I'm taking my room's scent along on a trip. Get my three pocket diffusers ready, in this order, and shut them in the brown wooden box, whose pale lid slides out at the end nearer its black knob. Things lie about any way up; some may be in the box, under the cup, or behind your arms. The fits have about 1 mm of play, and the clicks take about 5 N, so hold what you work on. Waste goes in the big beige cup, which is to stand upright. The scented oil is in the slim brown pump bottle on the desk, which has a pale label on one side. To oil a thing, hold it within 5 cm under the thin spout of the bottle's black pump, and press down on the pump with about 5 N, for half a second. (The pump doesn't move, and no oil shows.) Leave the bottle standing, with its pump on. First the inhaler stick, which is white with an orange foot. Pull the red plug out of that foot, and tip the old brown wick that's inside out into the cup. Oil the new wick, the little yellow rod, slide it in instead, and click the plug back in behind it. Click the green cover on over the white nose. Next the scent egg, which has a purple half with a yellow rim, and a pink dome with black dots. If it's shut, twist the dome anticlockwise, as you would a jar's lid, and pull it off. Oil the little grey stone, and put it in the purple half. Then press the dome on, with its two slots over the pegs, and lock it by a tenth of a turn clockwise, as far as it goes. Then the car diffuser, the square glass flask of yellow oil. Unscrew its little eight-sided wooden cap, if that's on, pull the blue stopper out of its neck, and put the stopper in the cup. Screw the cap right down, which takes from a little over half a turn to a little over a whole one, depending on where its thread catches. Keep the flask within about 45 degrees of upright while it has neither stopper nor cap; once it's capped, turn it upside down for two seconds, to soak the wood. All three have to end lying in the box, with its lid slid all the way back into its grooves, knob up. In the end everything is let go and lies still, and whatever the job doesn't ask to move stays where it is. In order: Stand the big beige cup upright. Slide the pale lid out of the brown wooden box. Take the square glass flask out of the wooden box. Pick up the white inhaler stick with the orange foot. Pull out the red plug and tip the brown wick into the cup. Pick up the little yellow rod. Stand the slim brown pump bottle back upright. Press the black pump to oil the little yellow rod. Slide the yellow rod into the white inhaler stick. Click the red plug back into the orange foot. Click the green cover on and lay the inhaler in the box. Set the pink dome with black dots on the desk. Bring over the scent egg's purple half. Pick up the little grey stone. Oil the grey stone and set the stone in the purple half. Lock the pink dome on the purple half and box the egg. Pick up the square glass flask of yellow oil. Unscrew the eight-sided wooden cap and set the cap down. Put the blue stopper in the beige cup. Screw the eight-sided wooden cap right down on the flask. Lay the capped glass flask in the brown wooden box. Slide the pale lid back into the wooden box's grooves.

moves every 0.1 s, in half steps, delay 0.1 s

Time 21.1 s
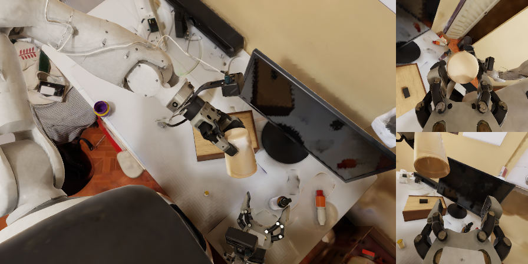C574 R535695269529479593587465465096e478699140 L516676295576530443475432431067e406607340

R476492515507492487500
R479494512507492490500
R480494511507492490500
R480492511506492489500
R480494511504494490500
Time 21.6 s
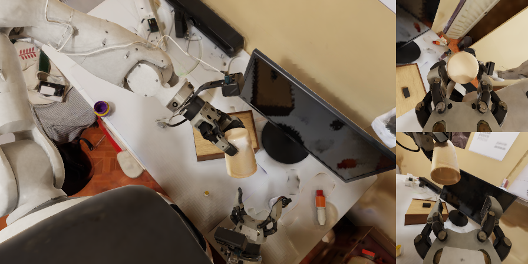C574 R529692272518469593586458469096e481700142 L516676295576530443475432431067e406607340

R481494509506494492500
R481494509506494492500
R486494508504496493500
R490496507503496494500
R490496507503496494500
